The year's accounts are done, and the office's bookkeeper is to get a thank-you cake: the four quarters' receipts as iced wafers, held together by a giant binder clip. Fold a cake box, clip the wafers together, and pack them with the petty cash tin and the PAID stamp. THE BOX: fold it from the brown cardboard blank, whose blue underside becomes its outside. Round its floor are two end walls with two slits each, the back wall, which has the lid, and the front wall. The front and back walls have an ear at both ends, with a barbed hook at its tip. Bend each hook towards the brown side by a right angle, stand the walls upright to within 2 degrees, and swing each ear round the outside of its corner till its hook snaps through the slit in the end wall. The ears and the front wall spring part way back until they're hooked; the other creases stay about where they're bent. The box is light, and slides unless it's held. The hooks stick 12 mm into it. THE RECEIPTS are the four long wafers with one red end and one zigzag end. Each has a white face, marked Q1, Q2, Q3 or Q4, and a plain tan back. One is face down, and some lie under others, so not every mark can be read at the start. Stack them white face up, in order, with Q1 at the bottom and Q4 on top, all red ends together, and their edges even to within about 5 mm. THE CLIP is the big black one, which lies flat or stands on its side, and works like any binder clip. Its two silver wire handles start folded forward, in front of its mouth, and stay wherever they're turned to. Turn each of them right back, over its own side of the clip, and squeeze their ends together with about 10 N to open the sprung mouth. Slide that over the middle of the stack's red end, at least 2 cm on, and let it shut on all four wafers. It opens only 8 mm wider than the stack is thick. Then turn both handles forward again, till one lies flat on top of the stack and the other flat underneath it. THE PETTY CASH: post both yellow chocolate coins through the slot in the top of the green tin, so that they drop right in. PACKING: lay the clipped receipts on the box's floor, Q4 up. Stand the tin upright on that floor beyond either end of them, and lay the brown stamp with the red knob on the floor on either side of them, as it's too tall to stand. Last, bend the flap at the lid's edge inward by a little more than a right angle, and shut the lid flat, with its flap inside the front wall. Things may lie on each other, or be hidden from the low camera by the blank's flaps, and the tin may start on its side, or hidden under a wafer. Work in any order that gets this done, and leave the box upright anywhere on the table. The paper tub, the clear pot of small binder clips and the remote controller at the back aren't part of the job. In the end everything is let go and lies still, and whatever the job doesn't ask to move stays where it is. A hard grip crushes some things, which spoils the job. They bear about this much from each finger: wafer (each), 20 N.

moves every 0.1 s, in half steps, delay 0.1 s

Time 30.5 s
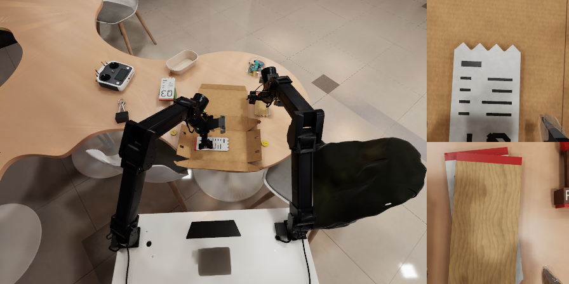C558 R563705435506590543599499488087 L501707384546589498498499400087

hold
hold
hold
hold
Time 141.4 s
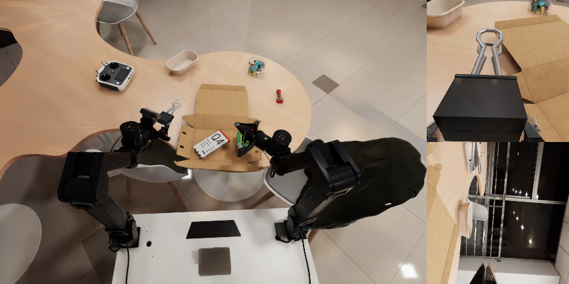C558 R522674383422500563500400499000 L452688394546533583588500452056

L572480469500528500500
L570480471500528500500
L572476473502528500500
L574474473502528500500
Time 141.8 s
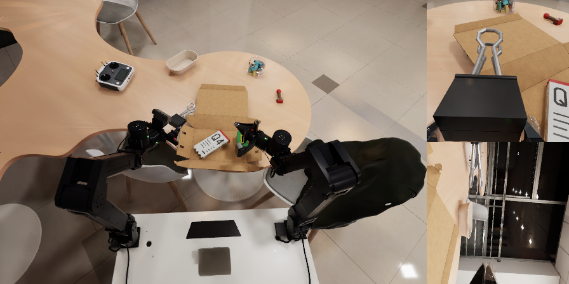C558 R522674383422500563500400499000 L465685388559533574578499438056

L572476471502528500500
L572476471500528500500
L570476471500526500500
L566476473500524500500
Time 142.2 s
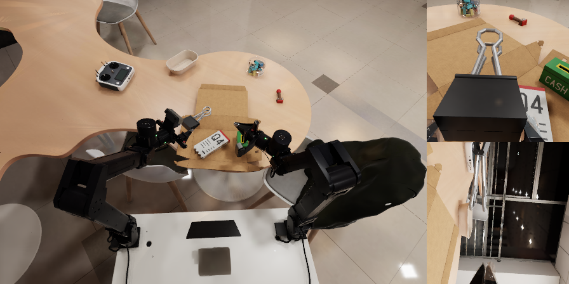C558 R522674383422500563500400499000 L479681383570533563567499426056

L543484481502518500500
L535486484502514500500
L535486486502514500500
L535484488500514500500
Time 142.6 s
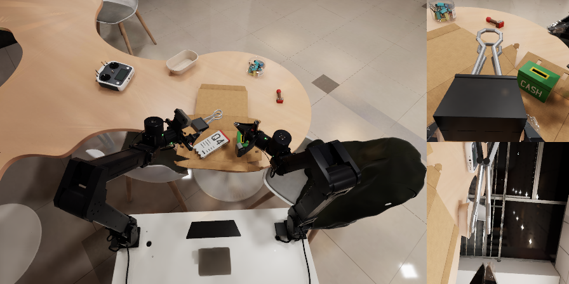C558 R522674383422499563500400499000 L487678380576533556559500419056

L529488488500512500500
L523494490500510500500
L519494491500508500500
L519492493500508500500
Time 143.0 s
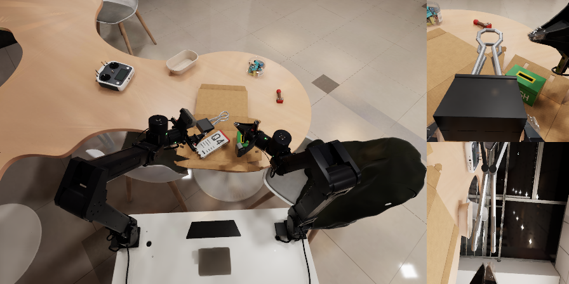C558 R522674383422499563500400499000 L491677378579533551555499416056

L519492493500508500500
L519494493500508498500
L516494495502508498500
L510494497
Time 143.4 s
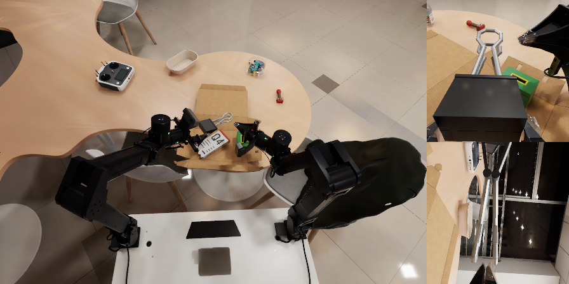C558 R522674383422499563500400499000 L494677377581534548552499414056

L506492500
L504492500
L504492500
L504492500
L504492500
L502494500
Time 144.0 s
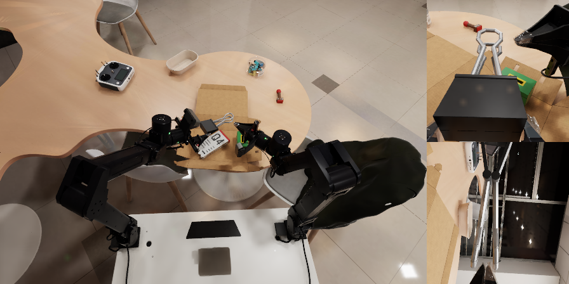C558 R522674383422499563500400499000 L494676377582533548551499414056

hold
hold
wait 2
R489502513
R478506525
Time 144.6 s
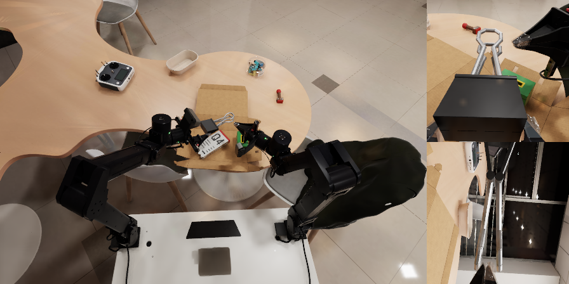C558 R522674384422499563500400499000 L494676377582532547550500413056

R468504532
R464502529
R462500531
R462504531
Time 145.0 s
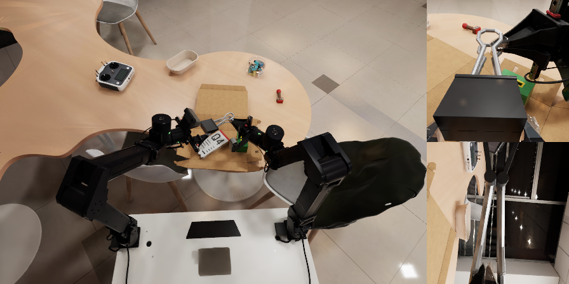C558 R515674390422498563501400498000 L494676377582532547550500413056

R471506516496500498529
R480506501496500498529
R484504495498500498540
R484500495500500500533
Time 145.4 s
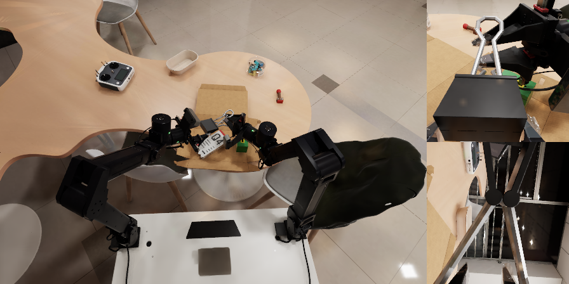C558 R511675392422500563500400500036 L494676377582532548550500414056

R484498495500500500540
R484498495500500500536
R484500495500500500523
R484500493498500500508
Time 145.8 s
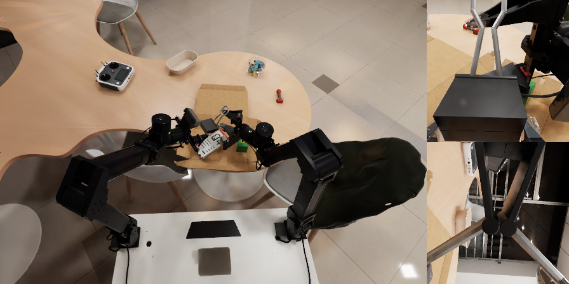C558 R508675391423500563500400500086 L494676377582532548550500414056

R469500482498492500500
R454500471500482500500
R445500462500476500500
R441502458498474500500
